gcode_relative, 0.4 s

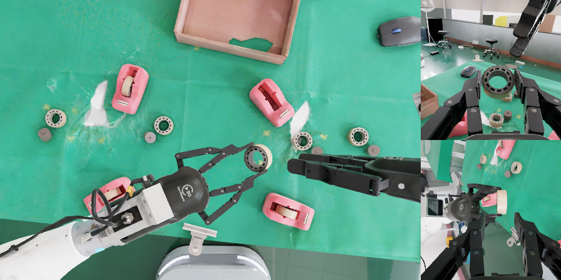R 443 -124 246, 11 83 -55, 19 -56 -81, 39. L 447 -60 210, 43 -90 4, -90 -42 8, 42. Camera 451 2 709, 5 1 -100, 1 -100 -1

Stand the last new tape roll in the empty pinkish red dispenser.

T1 G91 G1 X-0.2 Y2.4 Z0.0 A0.1 B-0.1 C0.2 S37.6
T2 G91 G1 X-0.2 Y0.2 Z-1.8 A0.0 B0.0 C0.0 S30.9
